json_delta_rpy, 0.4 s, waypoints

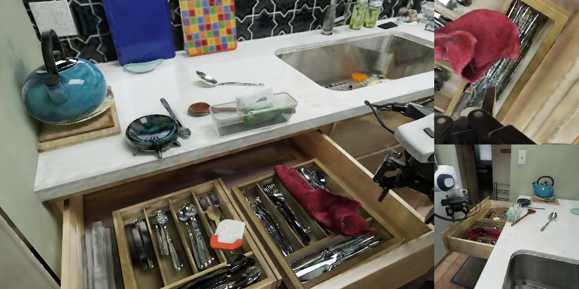R 448 213 -6, 3 -6 -100, -84 54 -6, 76. Camera 777 587 442, 8 -77 -63, -100 -9 -1

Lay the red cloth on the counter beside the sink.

{"arm": {"position": {"x": 55.9, "y": -41.4, "z": -2.3}, "rotation": {"roll": 3.5, "pitch": 1.8, "yaw": 29.7}, "grip": 1.00}}
